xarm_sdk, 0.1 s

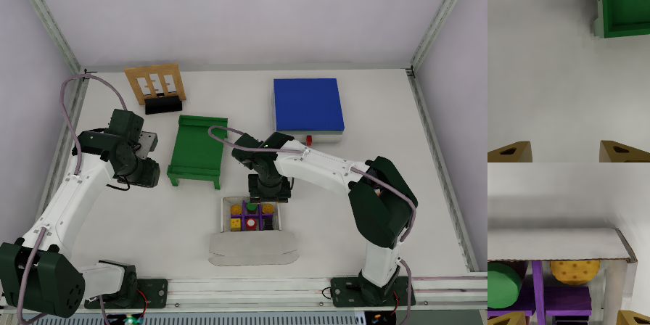R 223 -52 68, 0 0 -100, 1 -100 0, 40. L 249 257 154, 25 -5 -97, -18 -98 0, 30. Camera -168 6 954, 50 0 -87, -1 -100 -1
right.set_servo_cartesian([223.3, -52.0, 68.0, 179.7, -0.1, 0.7])
right.set_gripper_position(364)
left.set_servo_cartesian([249.4, 256.9, 153.7, -180.0, -14.9, -10.1])
left.set_gripper_position(278)

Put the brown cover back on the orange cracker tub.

right.set_servo_cartesian([228.9, -82.6, 126.2, 179.8, -4.8, 3.2])
right.set_gripper_position(404)
left.set_servo_cartesian([249.4, 256.9, 153.9, -180.0, -15.0, -10.2])
left.set_gripper_position(280)
